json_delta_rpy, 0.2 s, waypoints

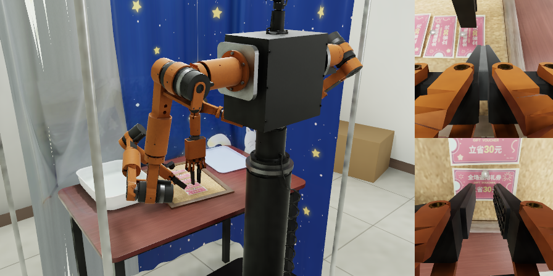R 377 28 58, 0 0 -100, -19 -98 0, 19. L 372 102 61, -13 -70 -71, -98 19 0, 0. Camera -815 964 804, 72 -60 -34, -64 -77 0

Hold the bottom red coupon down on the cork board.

{"right": {"position": {"x": 3.5, "y": -1.4, "z": -7.1}, "rotation": {"roll": -0.3, "pitch": 0.0, "yaw": -0.3}, "grip": 0.28}, "left": {"position": {"x": 0.1, "y": -1.5, "z": -3.4}, "rotation": {"roll": -1.3, "pitch": -0.2, "yaw": -0.8}}}
